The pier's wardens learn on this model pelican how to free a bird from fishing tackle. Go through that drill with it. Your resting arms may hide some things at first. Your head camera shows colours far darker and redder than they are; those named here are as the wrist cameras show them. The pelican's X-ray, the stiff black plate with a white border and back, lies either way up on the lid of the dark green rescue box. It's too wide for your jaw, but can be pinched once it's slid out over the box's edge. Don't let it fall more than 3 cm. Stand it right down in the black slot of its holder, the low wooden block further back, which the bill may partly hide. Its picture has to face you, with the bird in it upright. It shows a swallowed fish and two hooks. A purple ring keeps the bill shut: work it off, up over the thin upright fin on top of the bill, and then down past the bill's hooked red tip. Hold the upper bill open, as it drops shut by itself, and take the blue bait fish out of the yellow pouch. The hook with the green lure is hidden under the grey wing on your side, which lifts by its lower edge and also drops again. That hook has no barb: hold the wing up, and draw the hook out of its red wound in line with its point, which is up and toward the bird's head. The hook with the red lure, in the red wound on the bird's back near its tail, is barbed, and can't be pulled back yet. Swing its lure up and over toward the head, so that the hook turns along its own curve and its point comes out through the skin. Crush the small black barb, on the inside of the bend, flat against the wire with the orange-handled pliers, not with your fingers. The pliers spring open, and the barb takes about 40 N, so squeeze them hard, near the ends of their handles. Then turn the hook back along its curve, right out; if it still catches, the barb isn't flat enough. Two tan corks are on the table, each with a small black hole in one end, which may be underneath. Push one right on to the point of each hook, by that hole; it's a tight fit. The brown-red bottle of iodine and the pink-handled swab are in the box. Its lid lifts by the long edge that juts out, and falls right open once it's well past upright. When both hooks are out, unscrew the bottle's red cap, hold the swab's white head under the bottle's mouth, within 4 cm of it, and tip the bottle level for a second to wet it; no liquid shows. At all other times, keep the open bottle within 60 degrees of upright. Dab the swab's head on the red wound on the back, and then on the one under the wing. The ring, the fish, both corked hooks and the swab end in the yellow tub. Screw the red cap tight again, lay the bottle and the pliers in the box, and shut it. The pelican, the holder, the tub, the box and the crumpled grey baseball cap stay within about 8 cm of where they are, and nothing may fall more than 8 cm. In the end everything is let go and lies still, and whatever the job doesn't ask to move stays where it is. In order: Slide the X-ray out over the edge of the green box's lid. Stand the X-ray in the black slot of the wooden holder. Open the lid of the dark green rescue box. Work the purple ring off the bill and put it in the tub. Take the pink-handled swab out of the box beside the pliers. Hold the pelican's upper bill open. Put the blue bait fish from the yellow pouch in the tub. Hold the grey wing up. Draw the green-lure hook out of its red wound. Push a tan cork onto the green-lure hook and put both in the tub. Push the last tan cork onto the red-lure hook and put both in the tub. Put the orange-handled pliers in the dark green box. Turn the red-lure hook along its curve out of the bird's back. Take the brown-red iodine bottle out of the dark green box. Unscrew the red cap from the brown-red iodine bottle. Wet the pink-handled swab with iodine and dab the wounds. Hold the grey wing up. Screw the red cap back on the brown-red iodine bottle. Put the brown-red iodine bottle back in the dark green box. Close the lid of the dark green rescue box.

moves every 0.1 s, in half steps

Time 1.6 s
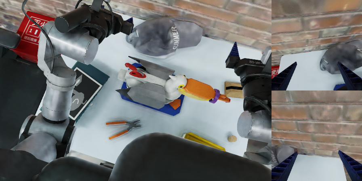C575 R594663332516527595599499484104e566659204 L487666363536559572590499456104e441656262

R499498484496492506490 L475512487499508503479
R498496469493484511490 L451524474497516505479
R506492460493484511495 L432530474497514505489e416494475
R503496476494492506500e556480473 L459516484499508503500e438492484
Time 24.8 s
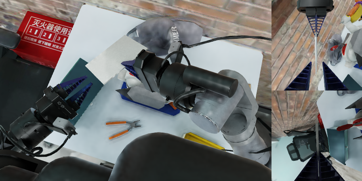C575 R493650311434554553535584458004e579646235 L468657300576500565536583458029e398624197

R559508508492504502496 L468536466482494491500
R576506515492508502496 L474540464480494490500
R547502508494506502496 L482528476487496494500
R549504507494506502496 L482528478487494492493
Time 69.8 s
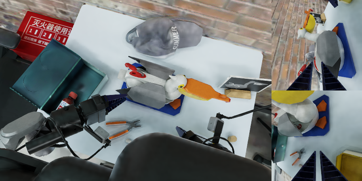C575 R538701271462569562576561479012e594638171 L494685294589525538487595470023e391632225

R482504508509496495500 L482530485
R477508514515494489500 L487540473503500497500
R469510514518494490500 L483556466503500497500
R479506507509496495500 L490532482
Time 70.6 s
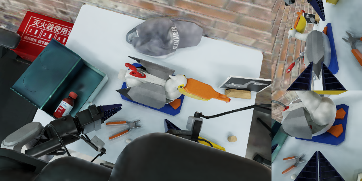C575 R527705279467558575588548501004e579647170 L489695288589524538487595472023e395636219

R471510514515494489500 L504490501
R483508506506496494500 L504490501
R485504507504498494495 L504490501
R485504511508498493495 L504492501
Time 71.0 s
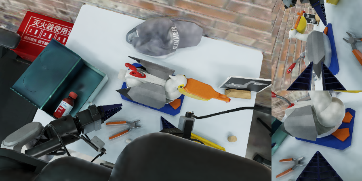C575 R524706282469554578590542507000e574649170 L490694288590523538487595472023e395636219

R484504507507498496500 L503494501
R489506506505498496500 L501496502
R488502508507496496500 L501496502
R488504508506496494500
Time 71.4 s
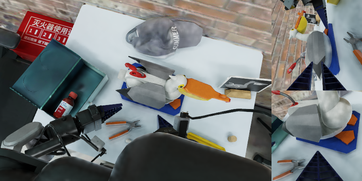C575 R522707283469552580592538511000e571650170 L490694288590523538487595472023e395636219

R486502509506498494500
R489500506
R496502499
hold
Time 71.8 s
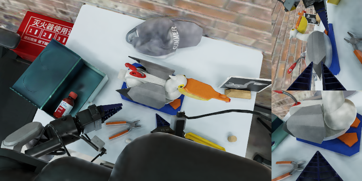C575 R520707284470551581593536512000e569651171 L490694288590523538488595472023e395636219

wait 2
R494504519
R487510538
R484510547
R485514545
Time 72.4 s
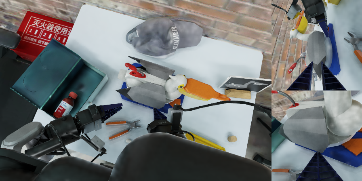C575 R518709291470551581593536512000e567654176 L490694288590522538488595472023e395636219

R486482515505494503500
R489450487508492504500
R493430484509492503500
R494424489512494505500
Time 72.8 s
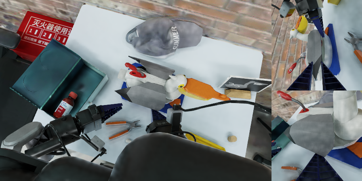C575 R516701289465547581591538518000e571653176 L490694288590522538488595472023e395636219

R499420503515494506500
R502422508514492504500
R507426516511492503500
R510428524512492505500
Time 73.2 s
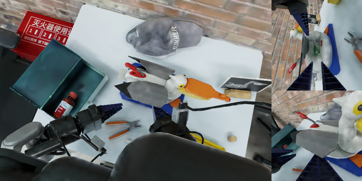C575 R516686290459539582588539526000e579650176 L490694288590522538488595472023e395636219

R513434534512492505500
R516440541512492505500
R511462528507496502500
R506486511
